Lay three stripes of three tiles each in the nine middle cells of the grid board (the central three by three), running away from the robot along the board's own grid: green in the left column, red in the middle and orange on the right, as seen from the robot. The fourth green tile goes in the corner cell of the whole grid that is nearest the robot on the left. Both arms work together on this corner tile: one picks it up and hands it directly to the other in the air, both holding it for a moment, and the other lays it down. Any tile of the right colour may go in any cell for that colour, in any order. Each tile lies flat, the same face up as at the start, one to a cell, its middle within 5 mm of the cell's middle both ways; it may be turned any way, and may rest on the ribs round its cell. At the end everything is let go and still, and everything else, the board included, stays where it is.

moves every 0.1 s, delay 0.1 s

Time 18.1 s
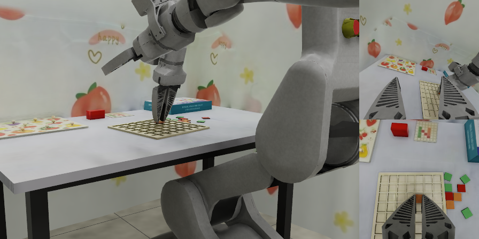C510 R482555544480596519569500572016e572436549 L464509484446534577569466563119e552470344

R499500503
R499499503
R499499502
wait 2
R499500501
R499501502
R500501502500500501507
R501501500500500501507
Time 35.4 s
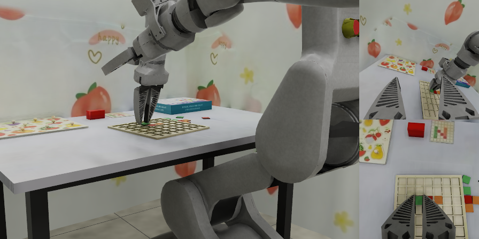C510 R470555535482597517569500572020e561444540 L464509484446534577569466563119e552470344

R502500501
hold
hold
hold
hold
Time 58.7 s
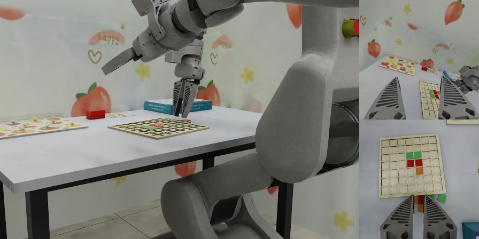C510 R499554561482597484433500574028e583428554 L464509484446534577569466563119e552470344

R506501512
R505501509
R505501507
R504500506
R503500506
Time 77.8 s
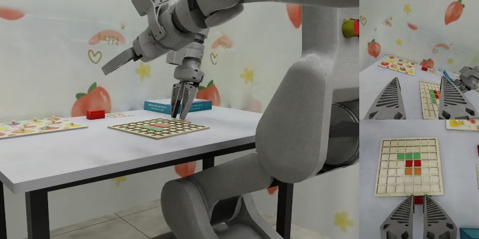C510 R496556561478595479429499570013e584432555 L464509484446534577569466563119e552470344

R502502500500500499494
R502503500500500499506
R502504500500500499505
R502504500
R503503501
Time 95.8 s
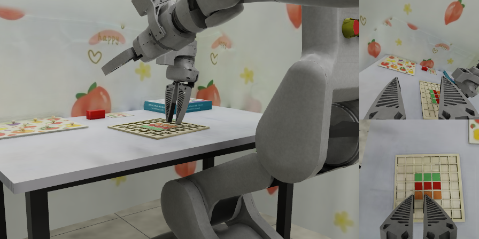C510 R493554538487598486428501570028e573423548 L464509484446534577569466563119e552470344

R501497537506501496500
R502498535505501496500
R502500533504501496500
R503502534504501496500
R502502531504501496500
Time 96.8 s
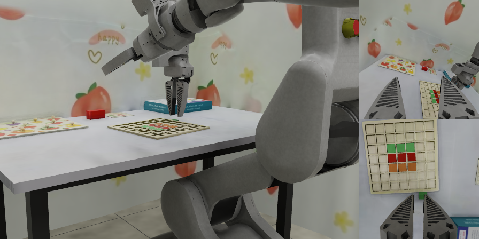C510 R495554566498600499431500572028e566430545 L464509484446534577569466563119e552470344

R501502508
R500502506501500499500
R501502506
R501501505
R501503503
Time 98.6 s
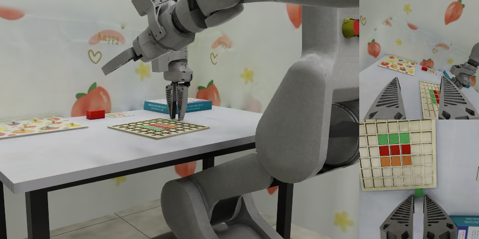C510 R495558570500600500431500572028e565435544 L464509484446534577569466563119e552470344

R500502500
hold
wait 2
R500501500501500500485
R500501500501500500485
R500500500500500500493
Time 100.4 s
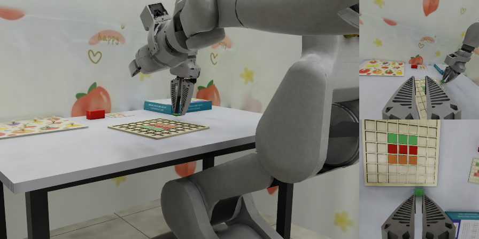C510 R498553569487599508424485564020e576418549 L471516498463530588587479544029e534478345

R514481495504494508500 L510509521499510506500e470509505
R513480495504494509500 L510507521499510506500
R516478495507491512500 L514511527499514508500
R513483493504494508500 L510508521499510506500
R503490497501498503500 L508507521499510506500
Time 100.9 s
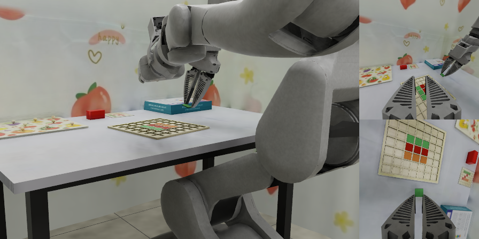C510 R507544565470594514421467551020e591405551 L477521510477528593596491526029e520484349

R499496501 L513512527498513508500
R499498501 L509509520499510506500
R499498501 L508507521499510506500
R499498501 L512511527499513508500
L508508520499510506500
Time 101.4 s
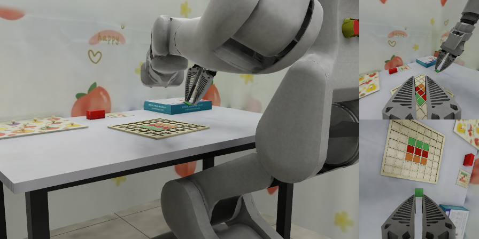C510 R506543566469594515421466551020e593404551 L484527521493529595600502506029e506488356

L507506521499510507500
L513511527499513508500
L506507520499509506500
L504505521499510507500
L512512526498514508500
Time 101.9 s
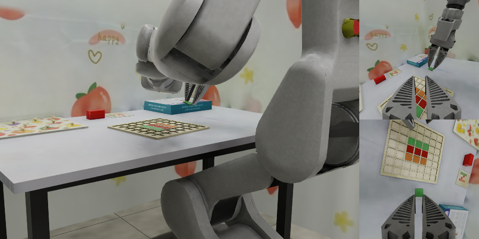C510 R506543566469594515421466551020e593404551 L489532531508531595599512488029e493491366

L505506520500509506500
L504504522500509507500
L512511527499513508500
L504504521500509507500
L501501520500508507500
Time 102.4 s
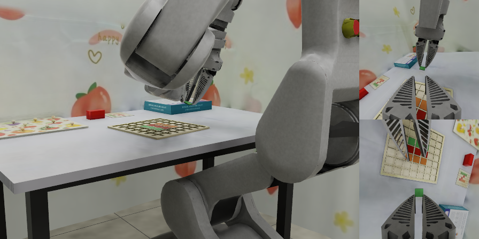C510 R506543566469594515421466551020e593404551 L494536542521535591593523470029e482493379

L509507521499510506500
L505506522499510506500
L500500514500506504500
L500499511501504503500
L505504510500505503500
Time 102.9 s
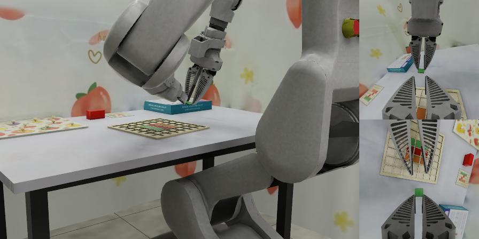C510 R506543566469594515421466551020e593404551 L497540549531538587586529457029e476493390

L505504511500505503500
L503501510500504503500
L502501508500503502500
L502501506500503502500
L502501505500503502500
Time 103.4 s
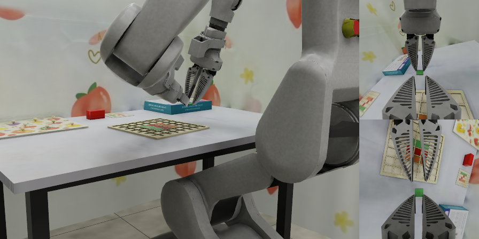C510 R506543566469594515421466551020e593404551 L499542553535540585581532452029e474493396

L503501505
L503501505500502501500
L503502505500503501500
L501501503
hold
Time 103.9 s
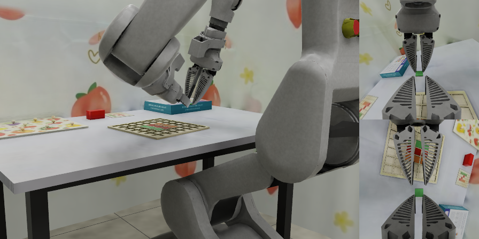C510 R506543566469594515421466551020e593404551 L500542555537541584579534449029e473493399

hold
hold
L503501504
L505502508
L504502509
L501501505
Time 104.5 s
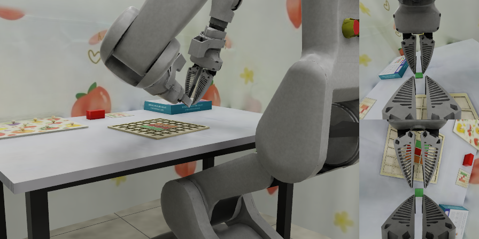C510 R506543566469594515421466551020e593404551 L502543558538540583578534448029e473494401

L501500504
L502501505
L502501505
L500501505
L500501505
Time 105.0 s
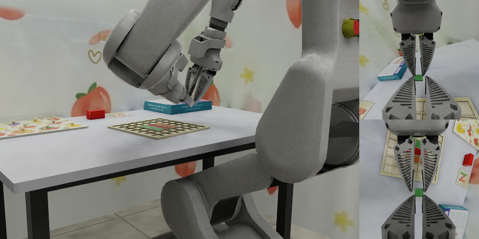C510 R506543566469594515421466551020e593404551 L503543559538541583578534448029e473495403

L500500505
L500500503499499500484
L499501502499499500484
L500500501500499500493
L500500500500499500494
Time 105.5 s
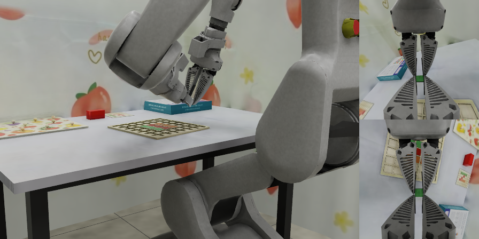C510 R506543566469594515421466551020e593404551 L503543561537541583579534448021e474495404

L500500500500500500494
L500500500500500500504
hold
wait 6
R500500500500500500514
R500500500500500500510
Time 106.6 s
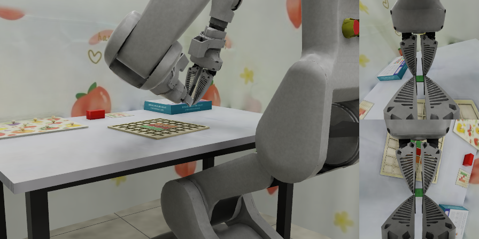C510 R506543566469594515421466551024e593404551 L503543561537541583579534449021e474495404

R500500499500500500505
hold
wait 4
R503498503
R506496507
R511488507 L497500495
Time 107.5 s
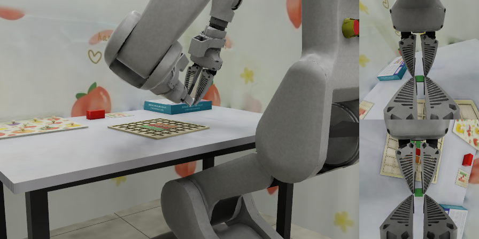C510 R507542567469594515421466551029e594402551 L503543561537541583579534449021e473495403

R512480504 L494499490
R506485502 L490497484498502498500
R501494501 L491498479496504495500
L488499472496504495500
L486503466496503496500
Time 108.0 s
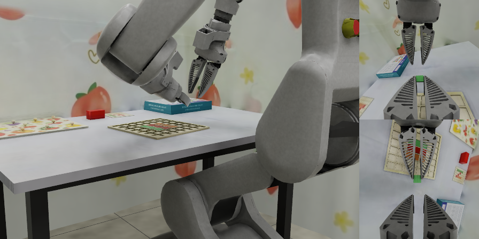C510 R510537568469594515421466551029e598399550 L500542552542542580578527444021e471491399

L486505465496503497500
L488506465496503496500
L487507464496503496500
Re504504503 L487508464496503497500
Re504504503 L487508464496503497500
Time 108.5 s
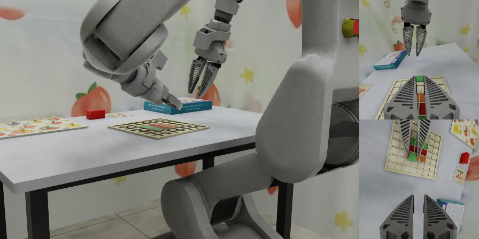C510 R510537568469594515421466550029e598399551 L493544535549544575577518439021e469485390

R501502500 L486508464495503496500
R501502500 L486509465496503496500
L486509465496503496500
L487510465496503496500
L486509467496502496500
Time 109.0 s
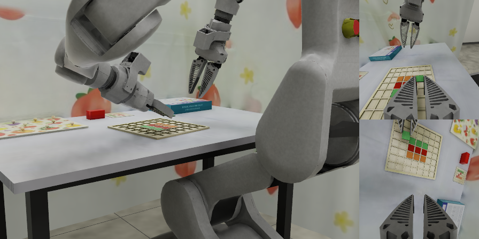C510 R510537568469594515421466551029e599400551 L487548518557545569574508434021e468480384

L490505479498501498500
L492506483498501499500
L493506482498502498500e493489500
L492506482498502498500e492488501
L491505485
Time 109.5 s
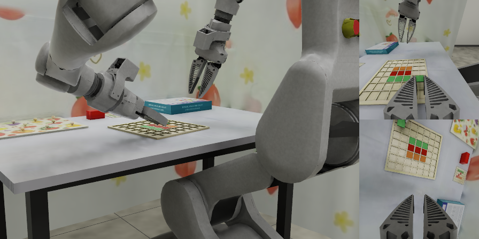C510 R510537568469594515421466551029e599400551 L484551508560545566573502432021e467477382

L493503489499501499500
L496503490
L496501492e494491503
L497501493500501499500e492489503
L493501495
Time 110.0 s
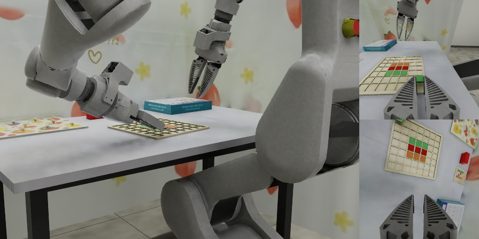C510 R510537568469594515421466551029e599400551 L483553503562545564572500430021e465474382

L493499498
L498501498
L499503499
L500503499e495495505
Le495494504
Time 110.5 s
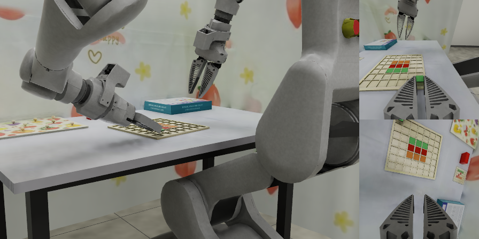C510 R510537568469594515421466551029e599400551 L483555502563545564572499430021e464473383

L494498501
L495498502
L496498501
L498498501
hold
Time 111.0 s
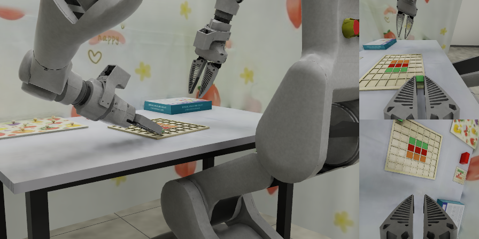C510 R510537568469594515421466551029e599400551 L482554502562545564572500430021e463472384

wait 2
L499501501
L499503501
L500503501499500500514
L502503499
L503503498499500500496
L503502498500501500492
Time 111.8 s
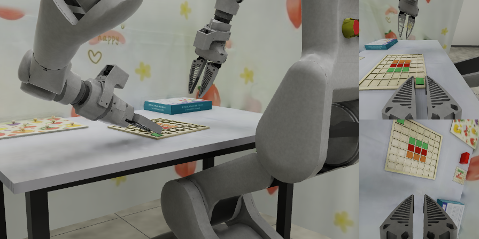C510 R510537568469594515421466551029e599400551 L481554503562545565572500431027e463472385

L502502498
L502502499
L502502499
hold
hold
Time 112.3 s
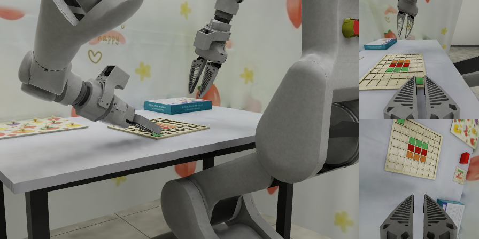C510 R510537568469594515421466551029e599400551 L481555503562545564572500430022e463471384

L500496500
L500490500
L500477499e494478494
L500469499e494471491
L500466497
L501464497
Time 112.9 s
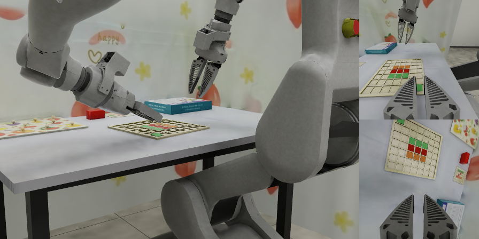C510 R510537568469594515421466551029e599400551 L481542503562544564572501430022e461464382

L502480496
L501497497e502497495
Le503504497
hold
hold
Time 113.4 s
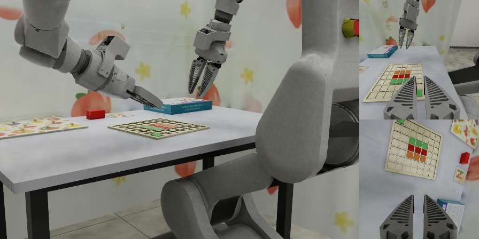C510 R510537568469594515421466551029e599400551 L482537502562545564572500430022e461459380

hold
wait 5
L501513501500499500514
L502523503500499500514
L501521504500500499508
L499515506
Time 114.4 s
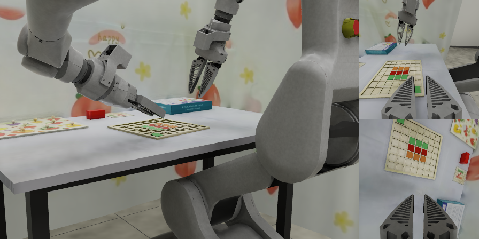C510 R510537568469594515421466551029e599400551 L482545502562546564572499430034e462463381

L500513506
L501511505
L501509503
L501507502
L501506502
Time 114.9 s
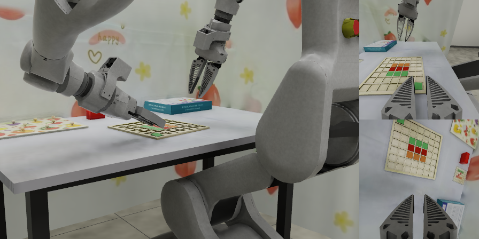C510 R510537568469594515421466551029e599400551 L482551504562545564572499430035e463469383

L501505502
L501504501
L501504500
L501505500e497498503
L500505501e497497504
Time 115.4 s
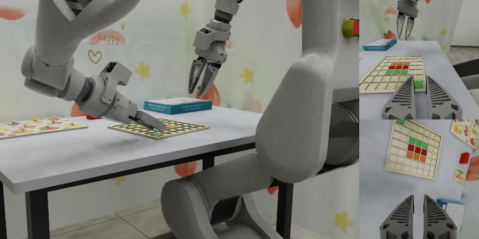C510 R510537568469594515421466551029e599400551 L484554503563545563571499430035e463470384

L496500503
L497498503
L499499502
L499499502
hold
hold
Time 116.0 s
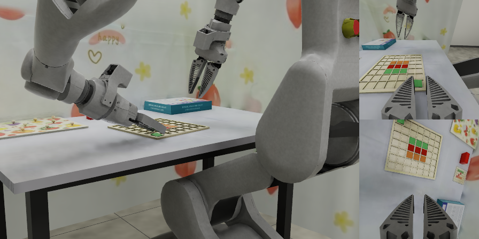C510 R510537568469594515421466551029e599400551 L483554504563545564572499430035e462470385

hold
hold
L499501501
L499502501
L500503501
L501504500
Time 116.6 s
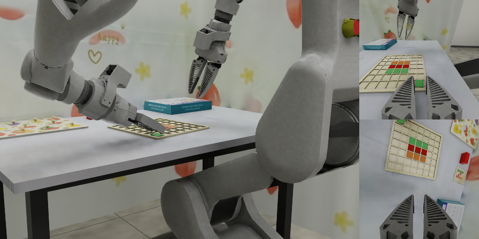C510 R510537568469594515421466551029e599400551 L482554505562545564572500431035e462471386

L501503499
L501501499
L502501499
L502501498
L502501498
L502501499
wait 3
L501500499
L502501498
hold
hold
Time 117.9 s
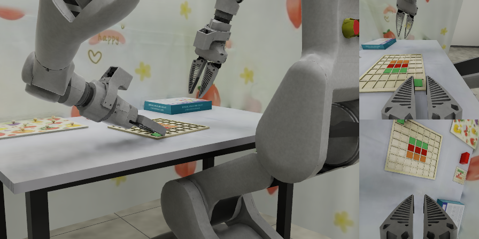C510 R510537568469594515421466551029e599400551 L483556504563545564572499430035e462471386

L498499501500499501482
L498499501501499501482
L497500501500499500492
L498500501
hold
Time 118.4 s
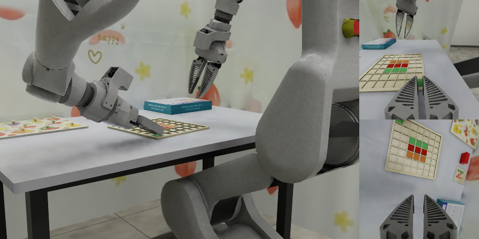C510 R510537568469594515421466551029e599400551 L483556504562545564572500431015e462471385

hold
hold
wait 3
L500497500500500500514
L500494500500500500514
L500484500500500500524
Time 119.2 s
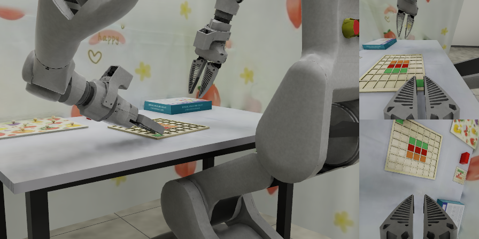C510 R510537568469594515421466551029e599400551 L483554504562545564572500431027e462468384

L500475499500500500518
L500467498500500501510
L501463497
L502480496
L503498495e501499497
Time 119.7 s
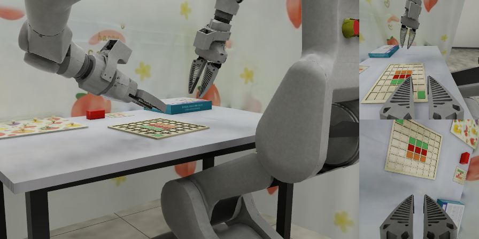C510 R510537568469594515421466551029e599400551 L482538505561545565573501431044e461459381

L502502498e502505498
L504503497
L503503497
L502502498
L501501499
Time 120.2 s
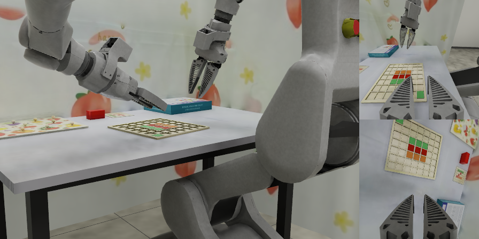C510 R510537568469594515421466551029e599400551 L483539504561545565573500431044e461459380

hold
hold
hold
hold
hold
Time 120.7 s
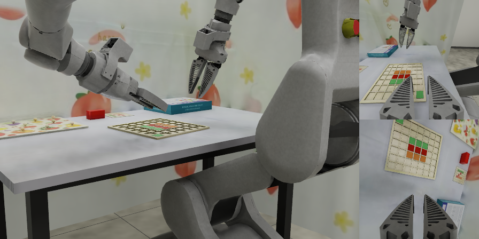C510 R510537568469594515421466551029e599400551 L483539504561545565572500431044e461459380

hold
hold
hold
hold
hold
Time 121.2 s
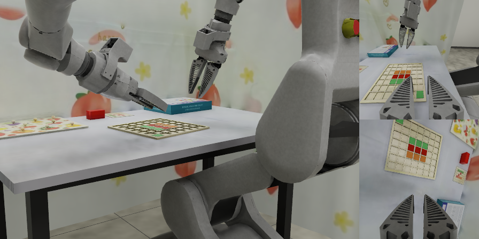C510 R510537568469594515421466551029e599400551 L483539504561545565572500431044e461459380

hold
hold
hold
hold
hold
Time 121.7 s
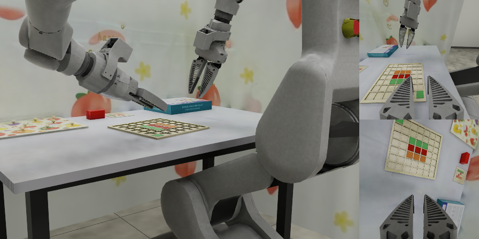C510 R510537568469594515421466551029e599400551 L483539504561545565572500431044e461459380

done
